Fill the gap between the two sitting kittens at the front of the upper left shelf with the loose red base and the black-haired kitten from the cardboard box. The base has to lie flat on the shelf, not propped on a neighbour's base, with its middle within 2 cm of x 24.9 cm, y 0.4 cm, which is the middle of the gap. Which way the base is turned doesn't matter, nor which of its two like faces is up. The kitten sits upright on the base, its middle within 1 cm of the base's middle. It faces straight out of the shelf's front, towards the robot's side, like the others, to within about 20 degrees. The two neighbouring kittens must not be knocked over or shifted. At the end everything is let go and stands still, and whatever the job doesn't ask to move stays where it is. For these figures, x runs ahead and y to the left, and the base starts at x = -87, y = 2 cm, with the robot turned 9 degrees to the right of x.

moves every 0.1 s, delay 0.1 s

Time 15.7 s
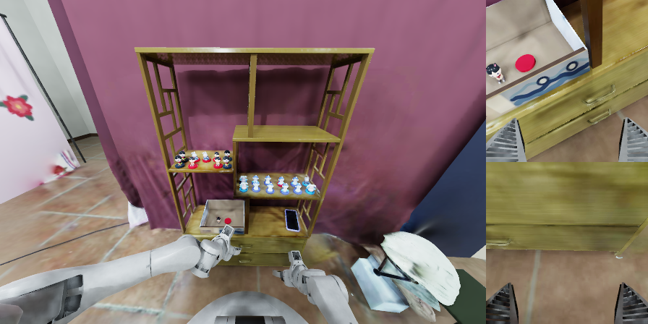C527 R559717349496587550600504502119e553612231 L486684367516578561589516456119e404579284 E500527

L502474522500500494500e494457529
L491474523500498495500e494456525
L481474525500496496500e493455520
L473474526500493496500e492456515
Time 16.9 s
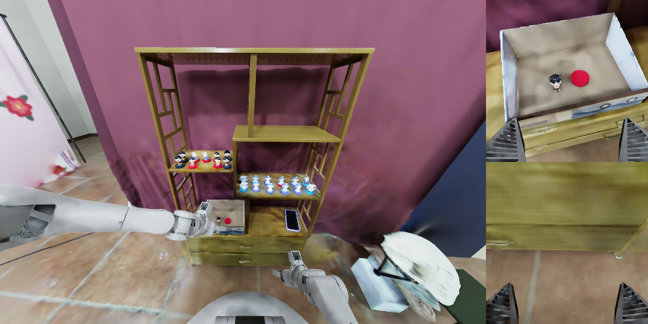C527 R559717349496587550600504502119e553612231 L463668381514579560597500477119e397541298 E500527

L500497502
hold
hold
hold
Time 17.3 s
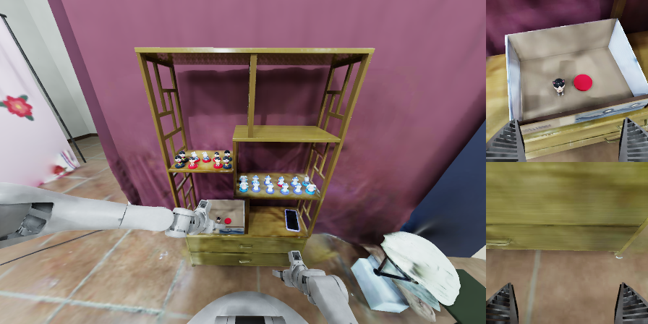C527 R559717349496587550600504502119e553612231 L462666382514579560597500478119e397540298 E500527

hold
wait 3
L501502504500499500500e503502503
L503509513500497500500e512506512
L506517524500494501500e524512522
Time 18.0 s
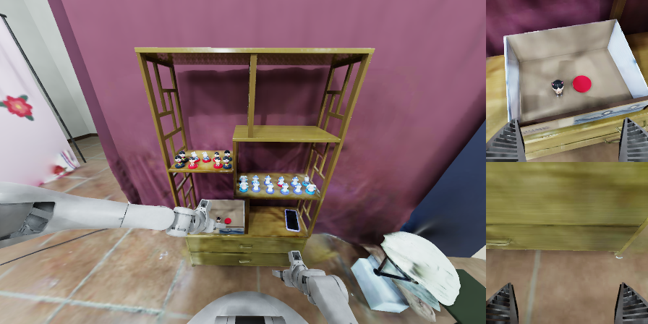C527 R559717349496587550600504502119e553612231 L463667383514579560598499478119e399541300 E500527

L512522532500492502500e536516529
L521523535500492501500e545519531
L528522534500491500500e549520528
L530517530501491499500e548520523
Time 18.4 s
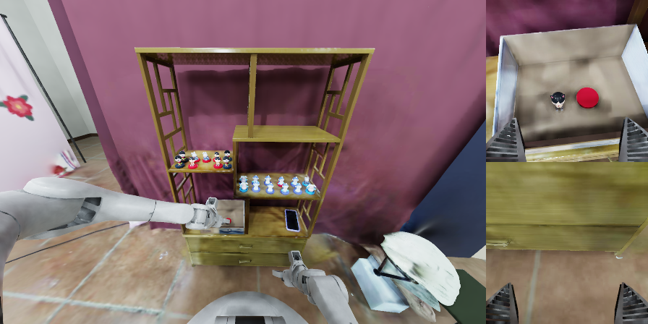C527 R559717349496587550600504502119e553612231 L468674396506579561599500490119e411546309 E500527

L529514520501493499500e540517516
L520509511500496500500e527511509
L510505504e513506503
L502503499
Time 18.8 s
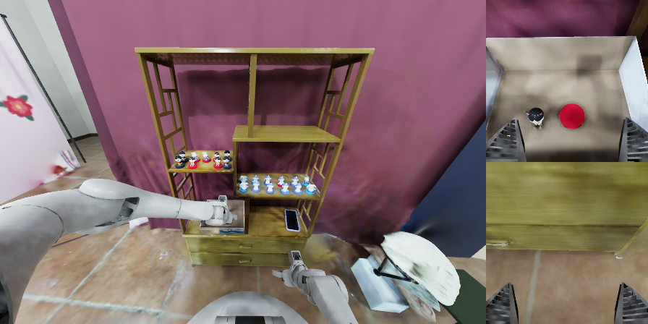C527 R559717349496587550600504502119e553612231 L477678404502579562600499498119e425551315 E500527

L498503498
L498502498
L499502499
L499502499
hold
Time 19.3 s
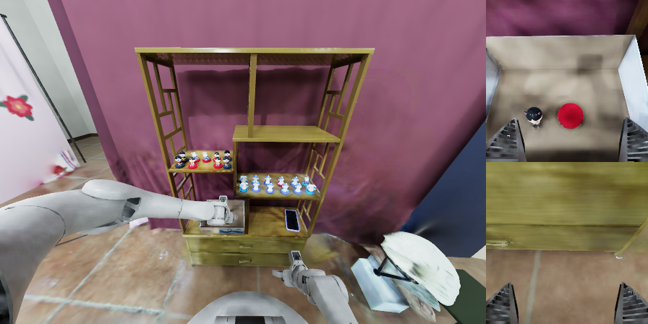C527 R559717349496587550600504502119e553612231 L477679404502579561600499498119e425552315 E500527

hold
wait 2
L500505503501500500495
L500510507501500500495
L502510507500500499492
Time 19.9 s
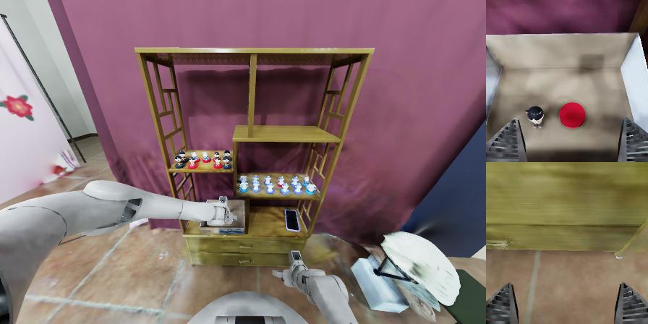C527 R559717349496587550600504502119e553612231 L477680405501579561600500499116e426553316 E500527

L502510507500500500492
L502512507500500500492
L503513507500500499492
L502510505500500499492
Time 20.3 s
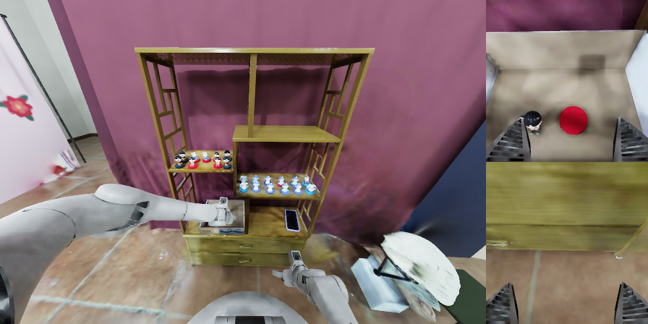C527 R559717349496587550600504502119e553612231 L477684408501579562600500499103e430556316 E500527

L502510505499500500492
L502512506499501500492
L503513507500501499492
L503512502499500499492
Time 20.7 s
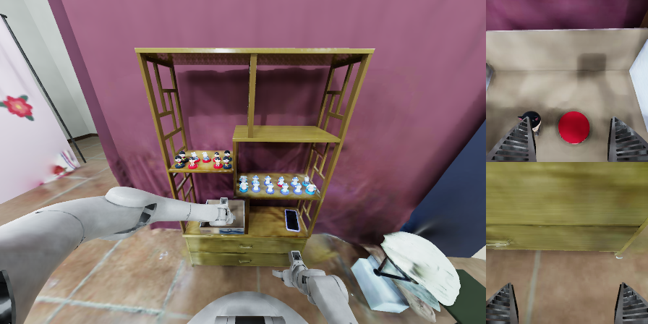C527 R559717349496587550600504502119e553612231 L476688412501578562600500499091e434558316 E500527

L503513499499500500492
L500500500500500500492 B500500500
L500500500500500500492
L501496494499501500492
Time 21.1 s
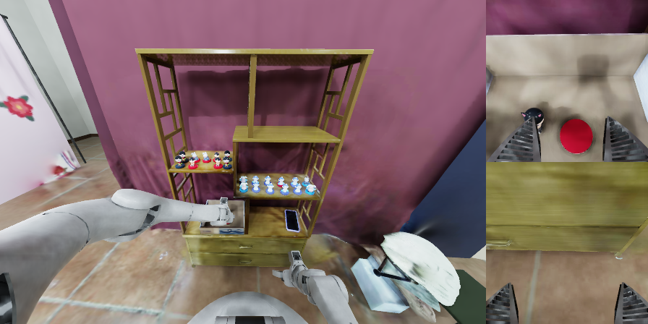C527 R559717349496586550600504502119e553612231 L476688414500577563600500500078e437559316 E500527

L502496495500501500492
L500496499500500500492e496498501
L500498501500500500492
L501499501500500500492
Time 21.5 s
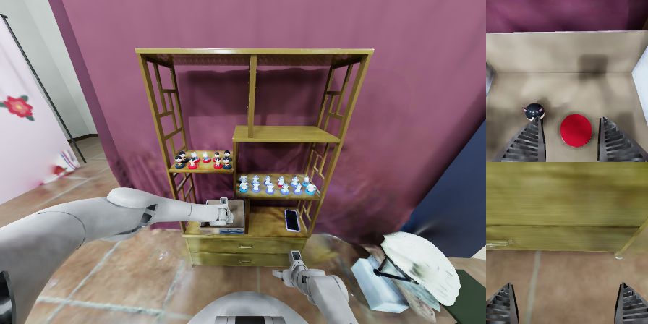C527 R559717349496586550600504502119e553612231 L476687413500578563600501499065e435558316 E500527

L501499501500500500492
L501499501500500499492
L501499501500500499493
hold
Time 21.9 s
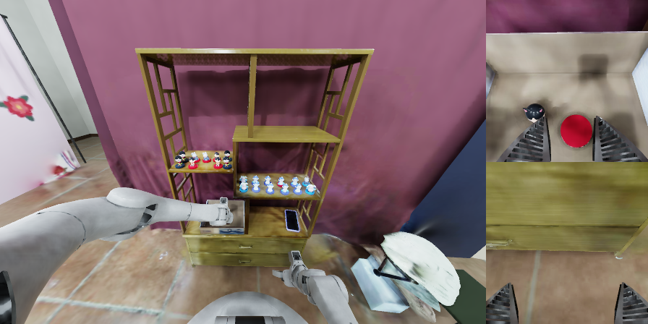C527 R559717349496586550600504502119e553612231 L476687413500578563600500500053e435558316 E500527

hold
hold
hold
hold
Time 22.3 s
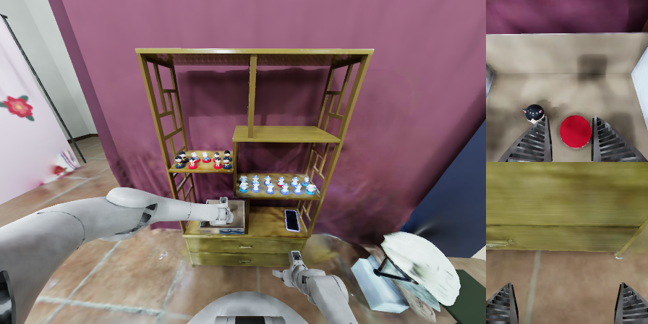C527 R559717349496586550600504502119e553612231 L476687413500578563600500499051e435558316 E500527

hold
L501502500
L502503499
L502504499
L501505499
L501506499499500500500
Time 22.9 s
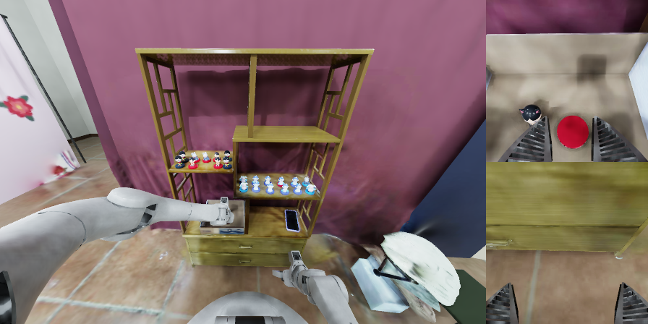C527 R559717349496586550600504502119e553612231 L477687413501578563600500499051e435558316 E500527

L501505499
L501505498
L501506497
L500506497
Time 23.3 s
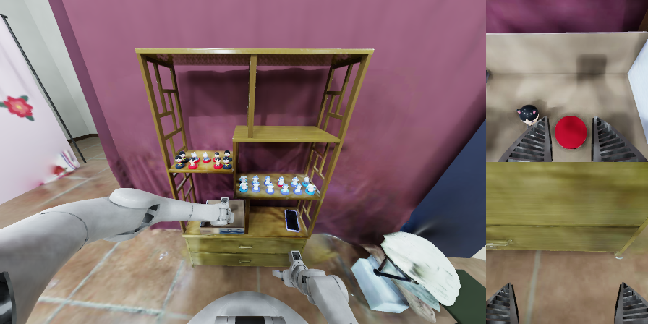C527 R559717349496586550600504502119e553612231 L478688413501578563600500499051e436559316 E500527

L499506498
L499506498
L499506498
L500506499
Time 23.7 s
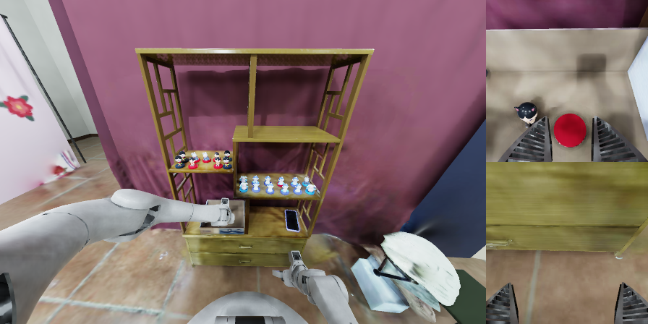C527 R559717349496586550600504502119e553612231 L478689413501578562600500499051e437559316 E500527

L499506499499500500500
L499506498
L499505498
L499505498
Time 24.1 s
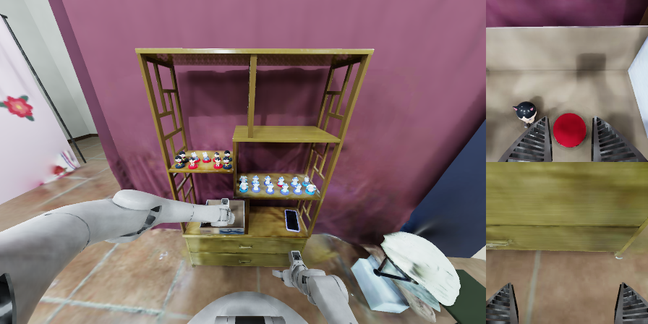C527 R559717349496586550600504502119e553612231 L478690413501578562600499499051e437560316 E500527

L499504498
L499504498
L499504498
L499504498
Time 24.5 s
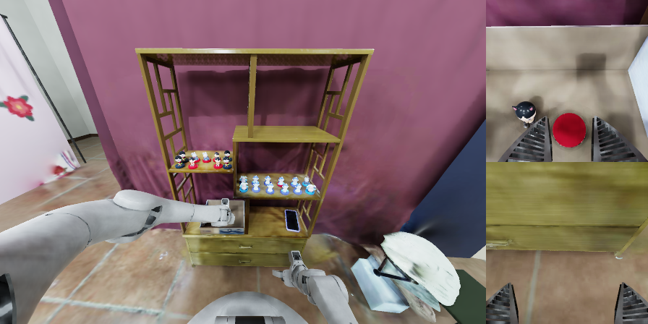C527 R559717349496586550600504502119e553612231 L478690413501578562600499499051e438560316 E500527

L499503498
L500502499
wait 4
L499504501
L499508503500501500500
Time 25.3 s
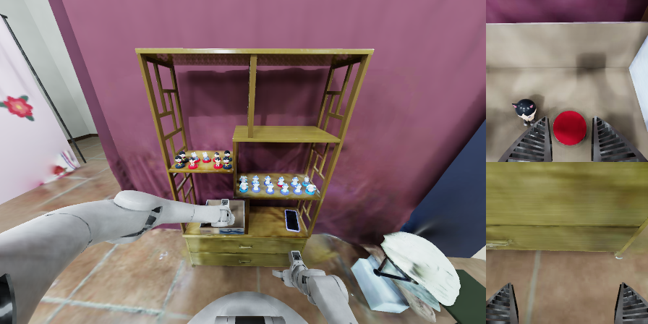C527 R559717349496586550600504502119e553612231 L478691413501579562600500499051e438561316 E500527

L500510504
L500510504
L500508502
L500506501
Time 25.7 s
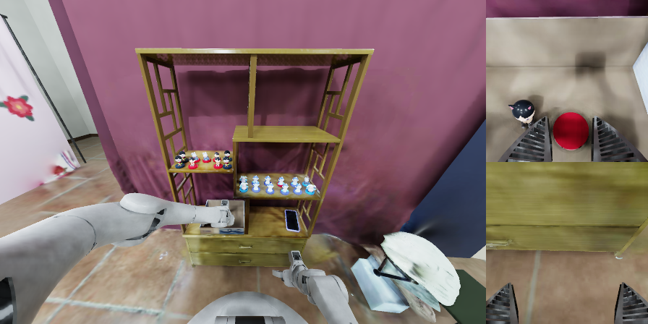C527 R559717349496586550600504502119e553612231 L478694414502579562600499499051e441562316 E500527

L500504501
L500502501
L501501500500500500495
L500501500500500500495
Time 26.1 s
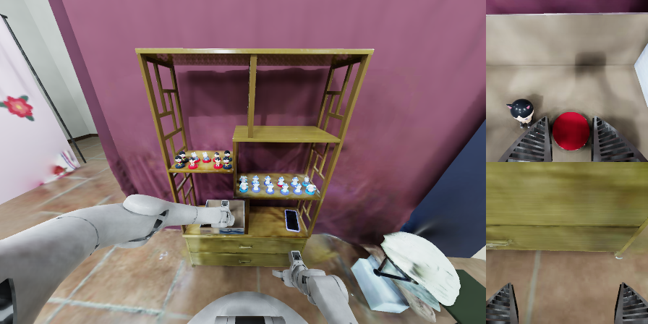C527 R559717349496586550600504502119e553612231 L478695415501579562600499499050e442563316 E500527

L501501499500501500492
L501501499500501500492
L502501499500501500492
L502501499500501500492
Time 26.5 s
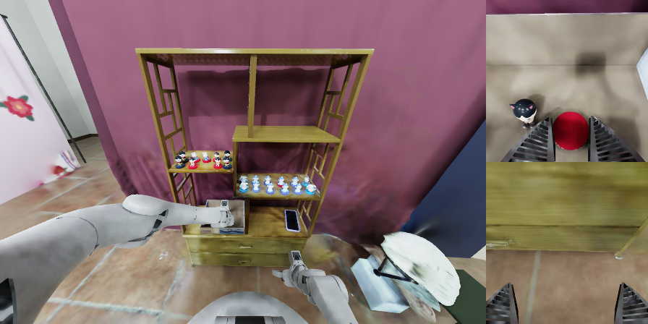C527 R559717349496586550600504502119e553612231 L477695415501579562600499499042e442563316 E500527

L502501499500501500495
L502501499500500500495
L502496497500500500506
L501490494
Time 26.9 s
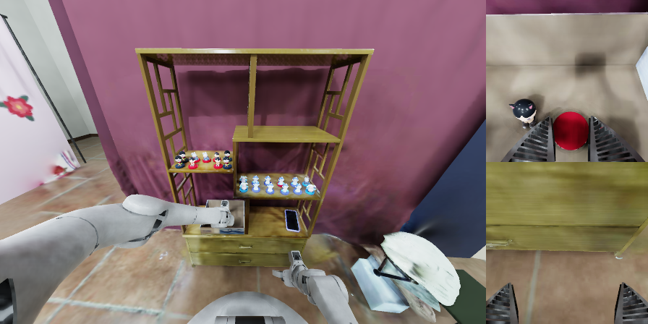C527 R559717349496586550600504502119e553612231 L478695414502579562600499498042e441563316 E500527

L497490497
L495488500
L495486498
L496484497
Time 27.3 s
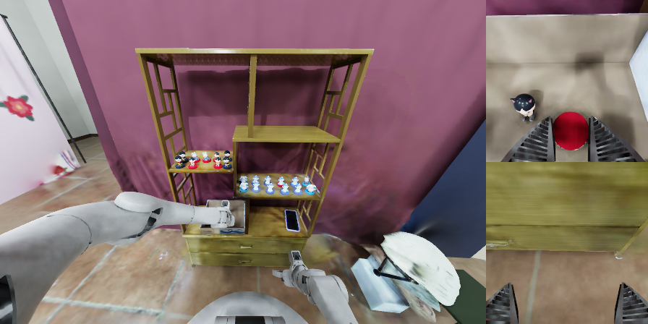C527 R559717349496586550600504502119e553612231 L479692411502579561600499498042e437561316 E500527

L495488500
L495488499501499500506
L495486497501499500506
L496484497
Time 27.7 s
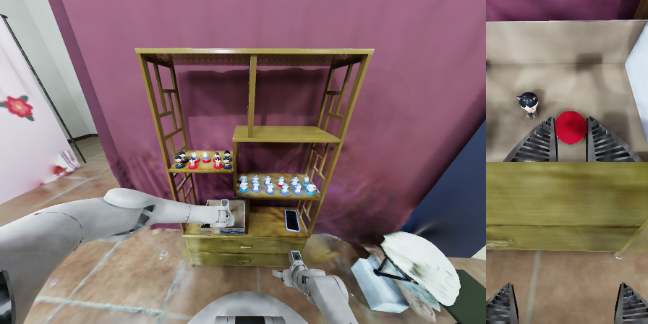C527 R559717349496586550600504502119e553612231 L479688408503579561600498498035e433558316 E500527

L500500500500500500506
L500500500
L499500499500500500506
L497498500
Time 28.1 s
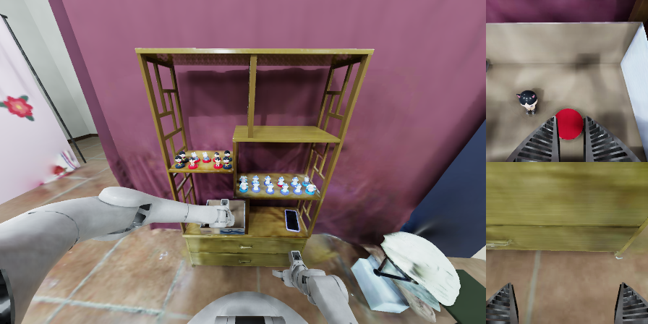C527 R559717349496586550600504502119e553612231 L480687406503579561600498497030e431557316 E500527

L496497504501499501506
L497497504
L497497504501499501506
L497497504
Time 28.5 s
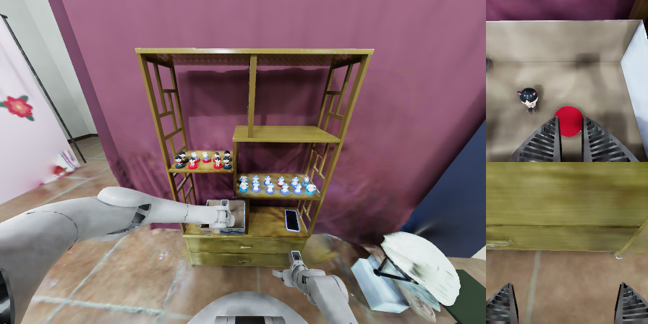C527 R559717349496586550600504502119e553612231 L479687406503579561600498498025e431557316 E500527

L499498503500500500506
L499499502
L499500501500500500506
hold
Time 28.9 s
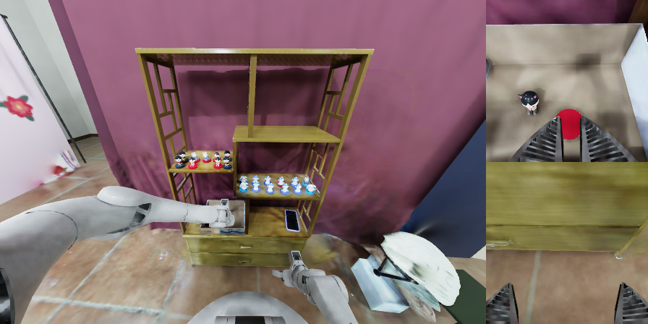C527 R559717349496586550600504502119e553612231 L479686407503579561600498498021e431557316 E500527

L499501500500500500506
hold
L499501500500500500506
hold
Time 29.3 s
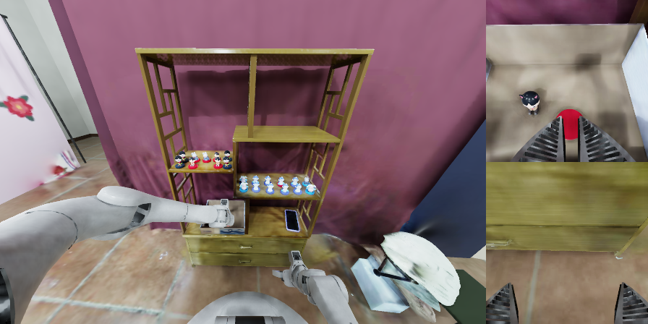C527 R559717349496586550600504502119e553612231 L479686407503579561600498498016e431557316 E500527

L500501500500500500506
hold
L500501500500500500506
hold
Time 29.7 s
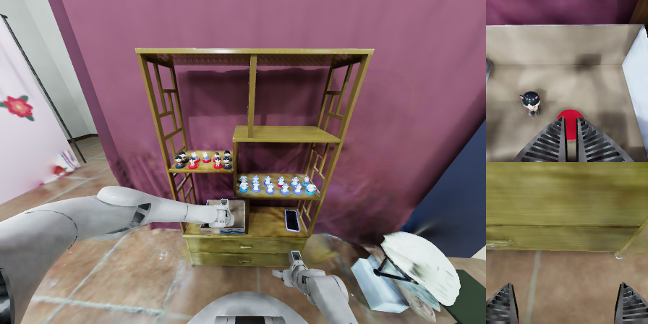C527 R559717349496586550600504502119e553612231 L479686407503579561600498498011e431557316 E500527

L500501500500500500506
hold
L500501499500500500506
hold
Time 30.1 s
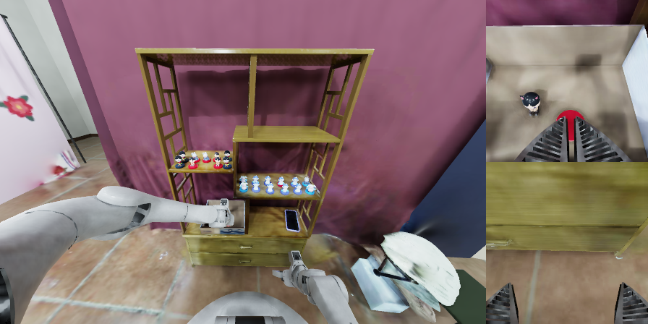C527 R559717349496586550600504502119e553612231 L479686407503579561600498498007e431557316 E500527

L500501499499500500506
hold
L501501499500500500506
hold
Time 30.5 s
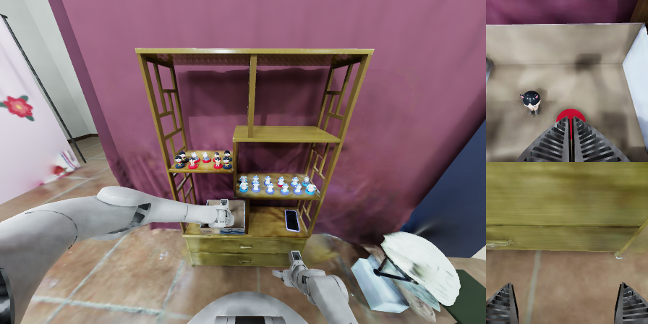C527 R559717349496586550600504502119e553612231 L478686407503579561600499498002e430557316 E500527

L501500500500500500506
hold
L500501499499500500506
hold
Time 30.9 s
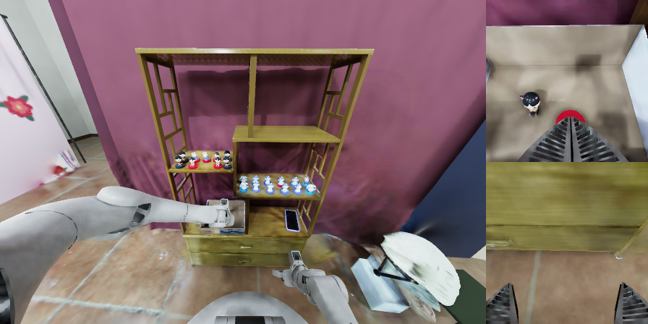C527 R559717349496586550600504502119e553612231 L479686407503579561600498498000e431557316 E500527

hold
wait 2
L500504503500500500540
L500507504501499500540
L501509503501499500540
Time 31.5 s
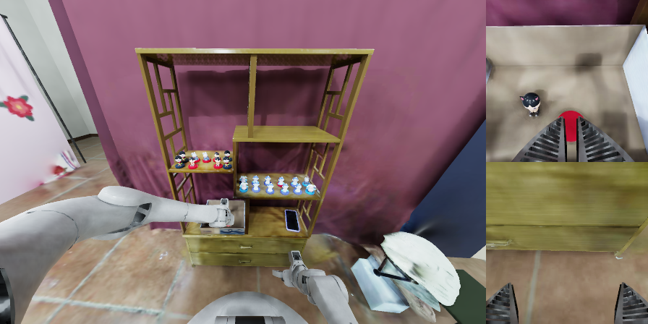C527 R559717349496586550600504502119e553612231 L478686408502579561600499498024e431557316 E500527

L502509502500500500521
L501508503500500500512
L501508502
L501507501
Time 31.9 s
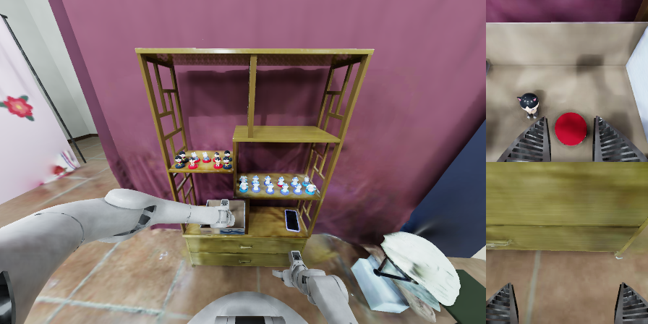C527 R559717349496586550600504502119e553612231 L479689409502579562600499499054e434559316 E500527

L501507501
L500507501
L500507501
L500506501
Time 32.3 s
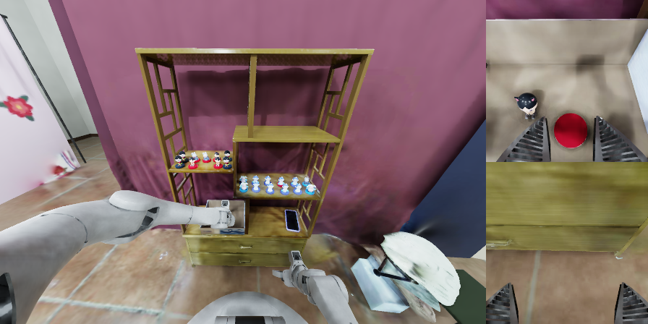C527 R559717349496586550600504502119e553612231 L479690410502579562600499499055e436560316 E500527

L501506500
L501506500
L501506500
L500505500
